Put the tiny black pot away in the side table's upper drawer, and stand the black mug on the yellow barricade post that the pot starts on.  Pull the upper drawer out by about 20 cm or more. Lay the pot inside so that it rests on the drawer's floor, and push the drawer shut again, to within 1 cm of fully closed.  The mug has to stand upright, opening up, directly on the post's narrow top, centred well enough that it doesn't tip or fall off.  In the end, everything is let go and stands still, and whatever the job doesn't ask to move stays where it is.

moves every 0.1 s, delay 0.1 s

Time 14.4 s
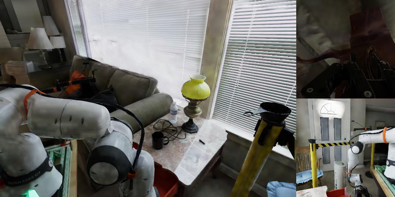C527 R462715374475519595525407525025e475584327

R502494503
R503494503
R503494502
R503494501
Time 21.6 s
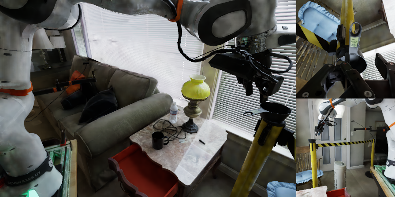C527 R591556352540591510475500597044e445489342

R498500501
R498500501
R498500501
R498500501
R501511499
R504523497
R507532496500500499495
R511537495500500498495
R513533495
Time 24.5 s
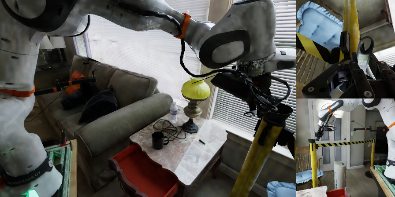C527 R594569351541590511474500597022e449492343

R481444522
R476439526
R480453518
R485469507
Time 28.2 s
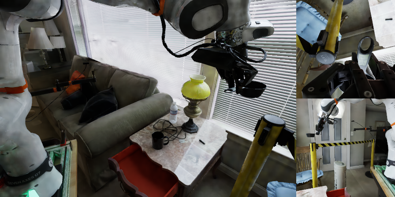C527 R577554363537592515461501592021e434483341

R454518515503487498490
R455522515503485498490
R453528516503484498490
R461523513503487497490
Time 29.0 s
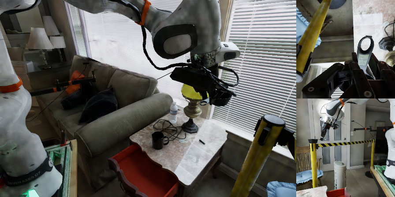C527 R558569369531592524438500579021e424479338

R466527511502488497490
R466528511502487497490
R464532512502485497490
R469525509502488497490
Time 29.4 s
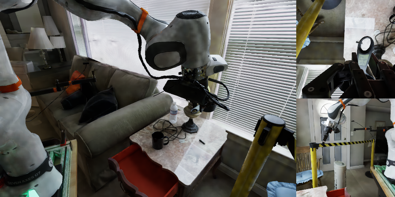C527 R551578371527592528429499570021e423478338

R469527509502488497490
R468528510502488497490
R466533510502486497490
R472527508501489497490
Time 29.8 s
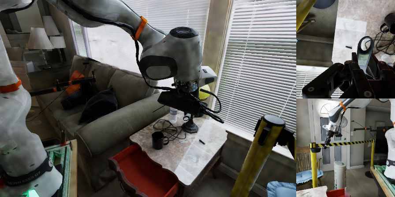C527 R544588374523592533420498561021e423478339

R472529508501489497490
R472532508501488496490
R470537510501487496490
R476531507500490497490
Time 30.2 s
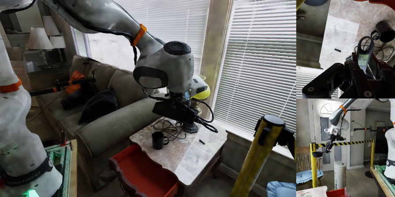C527 R536596376519591537414498550021e424478340

R475532506500489497490
R474533507500488497490
R471537508500487497490
R476530505500490497490
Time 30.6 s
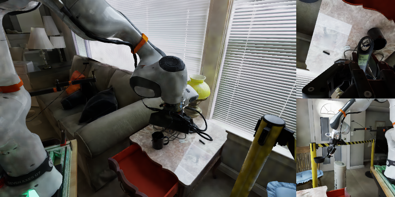C527 R529608379513591540407497537021e427480342

R475532505499489497490
R474534505499488497490
R471538506500487497490
R476531504499490497490
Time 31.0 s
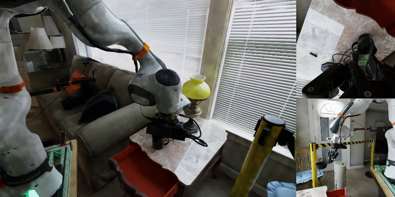C527 R523616382509591541404497527021e430481344

R476532503499490497490
R475533503499489497490
R472537504500487497490
R476530501499490497490
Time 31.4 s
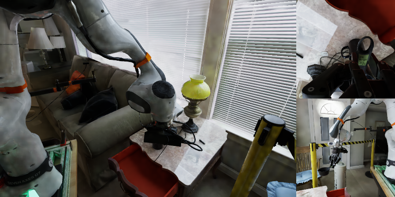C527 R517626384504590542401497516021e434484346

R476532501499490497490
R475533501499489497490
R472537503499487497490
R477530500499490498490
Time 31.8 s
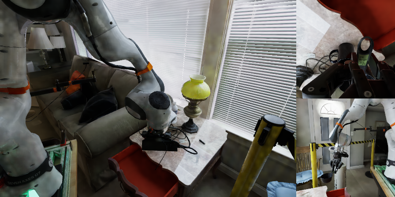C527 R510635387500590543400498504021e439487349

R477533500499489498490
R478535500499488497490
R477539502499487497490
R483532501499490497490e520515501
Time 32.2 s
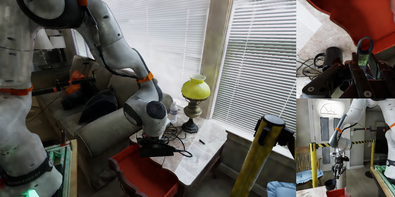C527 R503646388494590543400498491021e444491352

R486535501499489498490e524519501
R488537502500488498490
R487542501500486497490
R490535500499489497490
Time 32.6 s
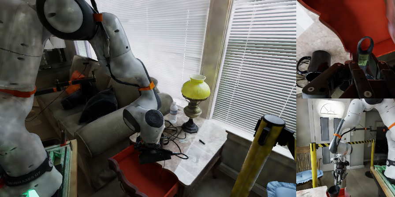C527 R497656389489590542402498478021e451496353

R492539500499489498490
R495541500500487498490
R496546500500485497490e533537495
R498538499499488497490e528531490
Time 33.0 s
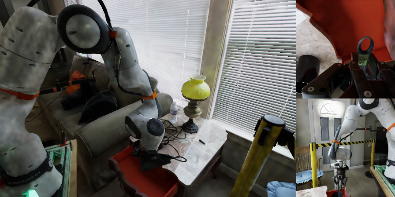C527 R494667390484590540406498466021e458504355

R499540498499488498490
R500542497500486498490
R501546497500484498490
R501538499500488498490e524535487
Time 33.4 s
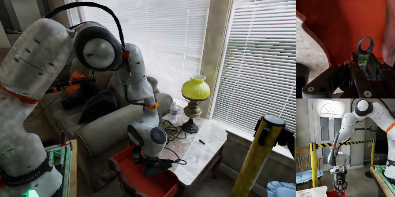C527 R494679390479590538411498454021e466515354

R500541499500492498490e525539482
R501543499500496498490
R501546499
R501537499500499499490e518538480
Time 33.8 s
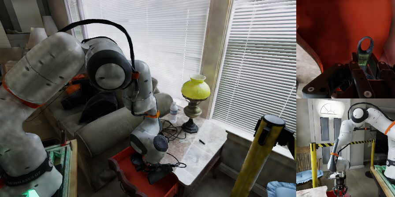C527 R493691390476590536416499446021e472526351

R501536501e516538479
R501532502
R502529502
R501526502
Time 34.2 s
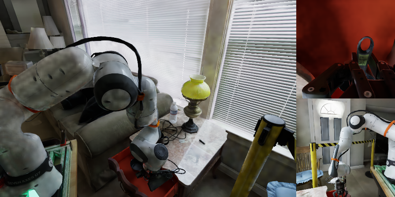C527 R493702389475590536417499444021e477537347

R501522503e507525484
R500517503e506521483
R500513503
R500508502
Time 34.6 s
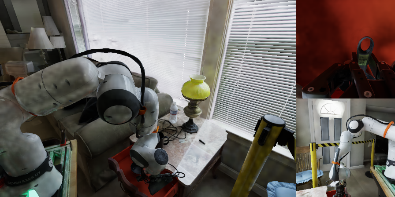C527 R494709389475590535417499444021e479544344

R500506502
R500505503
R499506503e502509490
R499507502e502510489
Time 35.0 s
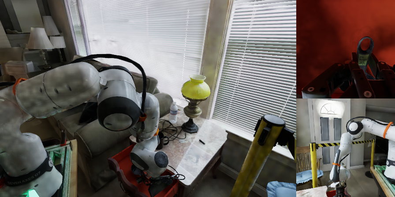C527 R494712389475590536417499444021e479548342

R498505502
R498503501
R498503501
R498503501
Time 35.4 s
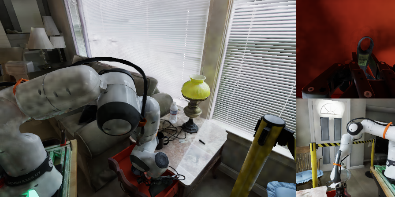C527 R494713389475590536417499444021e480549340

R497502501
R497501500
R497499500
R497499499
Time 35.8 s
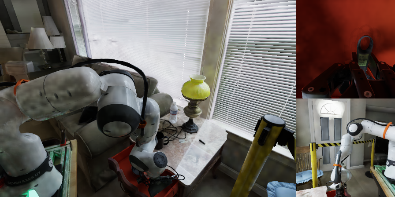C527 R494714390477591536416500446021e480550340

R497498498
R497498498
R497498498
R498498499
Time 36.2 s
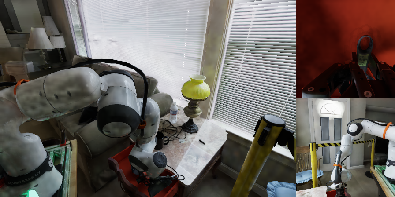C527 R494714390477591536416500446021e480550340

R499498499
R501498500
R501498500
R501498500
R501498500500499500519
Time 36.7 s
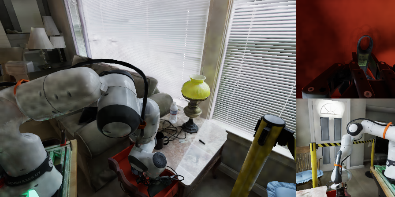C527 R493714390477591536416500446021e480550340

R501498500500499500519
R501498500500500500519
R501498500500500500511
R501498500
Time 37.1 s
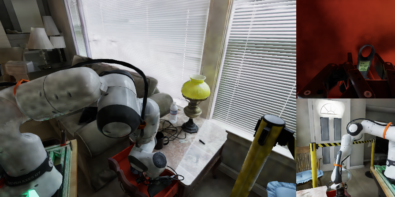C527 R493714390477591535416500445040e480550340

R501498500
R501498500
hold
hold
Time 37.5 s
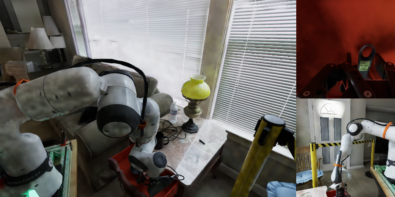C527 R494714390477591535416500445039e480550340

hold
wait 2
R497476499
R497452498
R489435493499503500500
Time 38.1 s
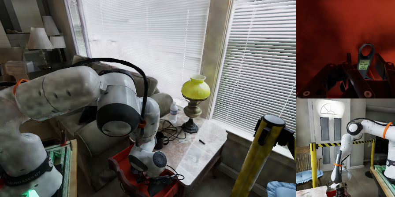C527 R494711389477591535417500445039e479545339

R481424487499507501500
R469440478497511502484
R461460471496514502484
R456478468496516502487e493482458
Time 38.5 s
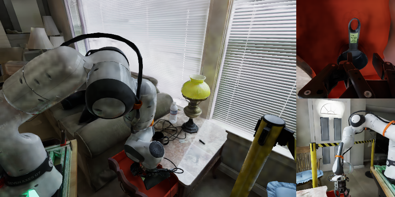C527 R488693386479591536412498452027e477532334

R465490477497513501500e497496464
R467495479497514501488
R470498480497515501488
R467499480497517501492
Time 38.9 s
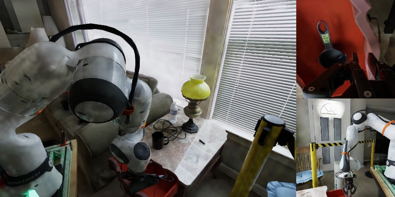C527 R477690378481592535408495462015e475528324

R475501487498514501500
R474506487499516501489
R473510487498519501489
R475512489498519501489
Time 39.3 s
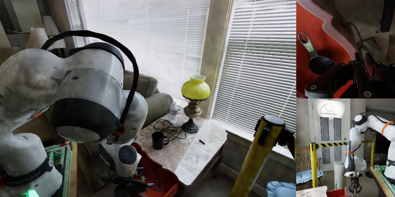C527 R467689371485593533404493475007e474532313

R477525494498522502500e499556460
R483536498497524502500e500569468
R492533504498519501500
R498541509498520501500
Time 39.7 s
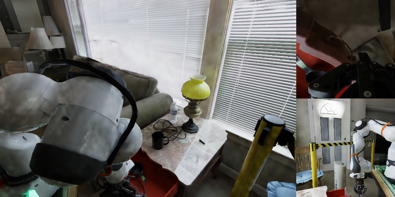C527 R458694366489594532401490496000e473544302

R506548513498522501500
R511544511499519500500e503554504
R520539519502519501500
R528532526504519501500
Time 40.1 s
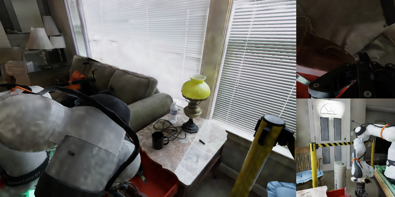C527 R458703369493594534402487514000e474557299

R532525527505517501500
R537519532507516501500e500524506
R538515536510516502500e500521504
R539512537511515502500
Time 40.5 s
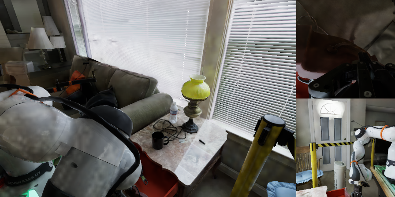C527 R465706375497592538405485527000e473562300

R543511540512515502500
R545510542512516502500
R547510543512516502500
R548510544513516501500
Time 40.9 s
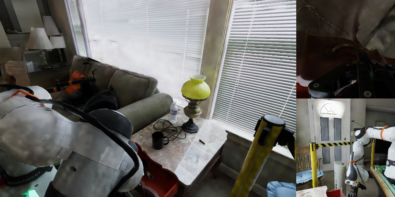C527 R474707384499588547409480537000e473565300

R549509544513517501500
R548509543513517502500e492537500
R548509543513517502500e493536504
R549509542513516502500
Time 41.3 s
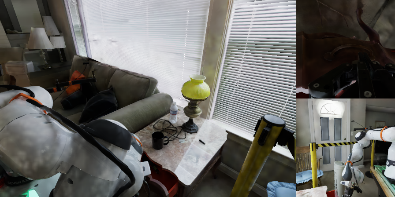C527 R485707394505583555416474547000e472571299

R545509538511514501500
R543509536508510501500
R540509533505507500500
R537509530503505500500
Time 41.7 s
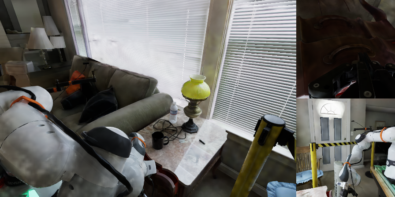C527 R495707404510578562421468552000e471577301

R529509522502504500500
R525510519501503501500
R522510516501503501500e506505522
R520510515501503501500
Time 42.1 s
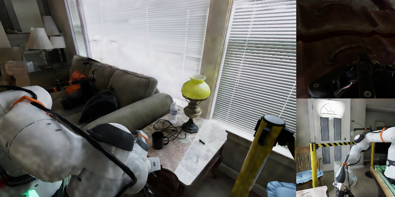C527 R501706410511577563422468553000e473578306

R518510513
R516510511
R515510509
R515510509
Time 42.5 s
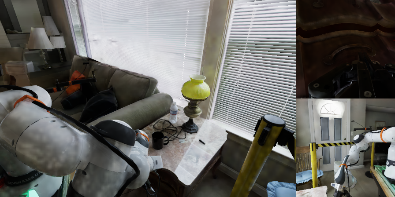C527 R504707413512577563423467554000e474578309

R515509509
R513508508
R512508506
R512507506
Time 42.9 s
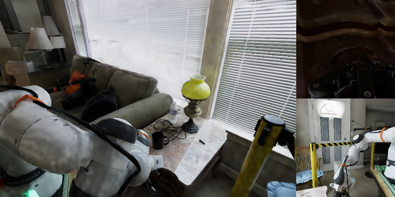C527 R505707414512577563423467554000e474577310

R512507506
R512507506
R512507506
R512507506
R512507506
R512507506
R512507506
R512507506
R512507506
R512507506
R512507506
R498497494
R485486481
R478468477496500499514
R473452473493499498500
R478438482488497496508
R484430491485496496500e517400540
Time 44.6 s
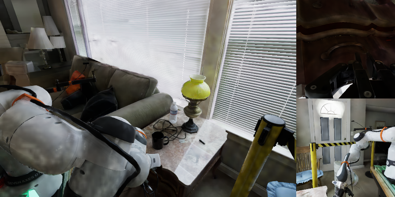C527 R501699410513578561422470555013e475571308

R490426498481495495504e514384565
R494426501479495494507
R499425507479497493514
R504425512480499492510e470379598
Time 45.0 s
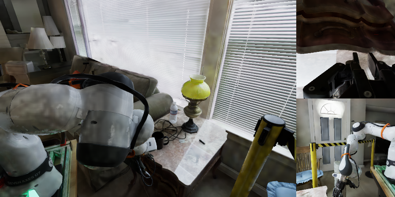C527 R496680411514585551418481554019e478546319

R512433522484504491512e460399597
R518441531487508491505
R522460537493511493508
R524476541498513495500
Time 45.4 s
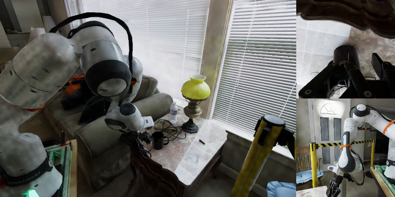C527 R498659420524590535419499558034e470519347

R526491540502513496500
R524502527502511498500
R523507522502510499500e494511529
R522509520502510499500e495512528
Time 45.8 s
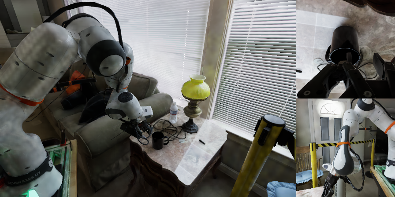C527 R501655429530589534423501564038e463514359

R518510523502509499500
R515508525503507499500
R513508523503506499500
R513509518502506499500e496511521
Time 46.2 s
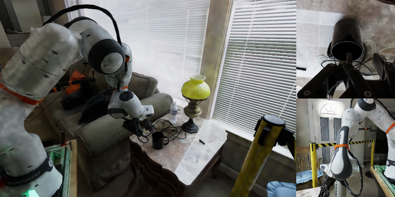C527 R504655434533588534427501569038e461515365

R513510515502506499500e495511521
R512509515501506499500
R510508517502504499500
R510507517502504500500
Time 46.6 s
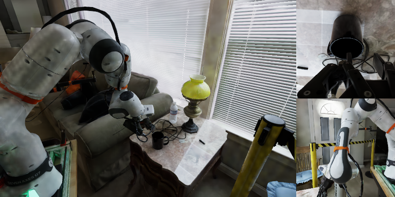C527 R506655437536587533431501572038e460516369

R510507513502503500500
R509508509
R508509507
R507509506
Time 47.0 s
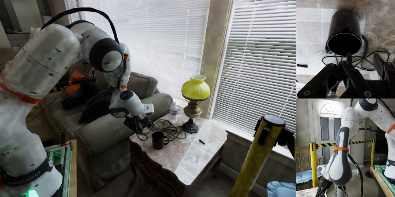C527 R507655439537587533432501573038e459516371

R506509506
R506509506
R505509506
R503507505
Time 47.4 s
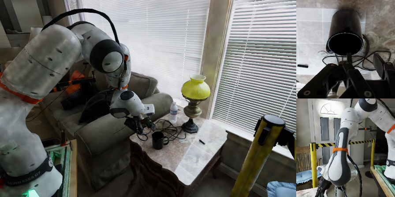C527 R508656439537587533432501574038e459517371

R501504503
R500501502
hold
R500498499
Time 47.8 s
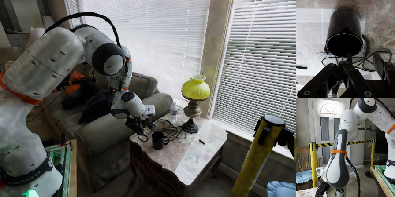C527 R509658441537587534433500574038e460519372

R499498499
R499498498
R499498498
R499498498
R499498498
R499498498
R499498498
R503511505
R507524512
R509526514
R511535517e503534522
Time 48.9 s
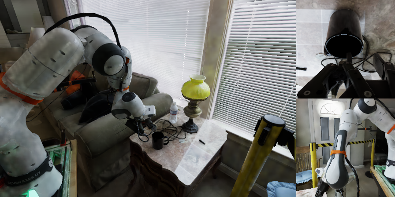C527 R509659441536587533433500574038e460520373

R513543517e503541523
R512542516
R511539514
R510531512
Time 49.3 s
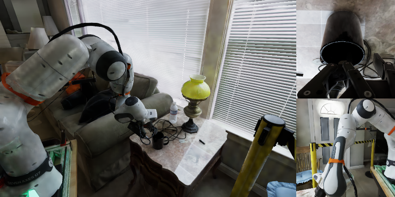C527 R511669445536587533433500574038e460528378

R509523510
R508515508
R506511506
R504508505501499499462
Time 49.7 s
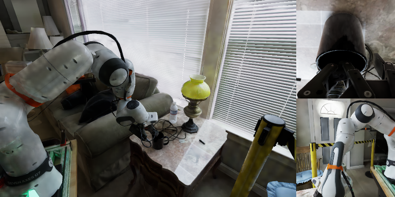C527 R513673446536587533433500574038e461532380

R503507505500499499462
R502508504500499499466e499508505
R502508504500499499474
R501507503500500499483
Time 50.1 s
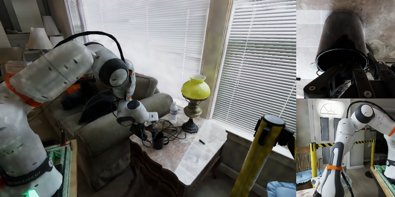C527 R513674447536587533433500574009e461533380

R500506501500500499490
R500506501500500500490
R500506500500500500490
R499506500
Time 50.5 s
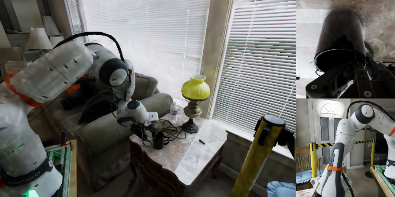C527 R514674447537587533432500574009e460533381

R499506499
R499506499
R499506499
R499499499
R499492499
R502480497
R504468494
R509452490
R512438486
R508443486
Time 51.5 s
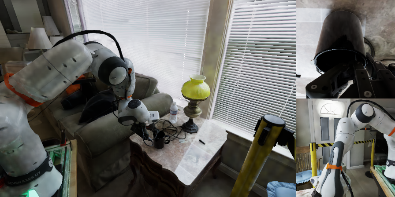C527 R517669447537587534432500574009e459530380

R501455486
R495469487
R492480488
R493484489
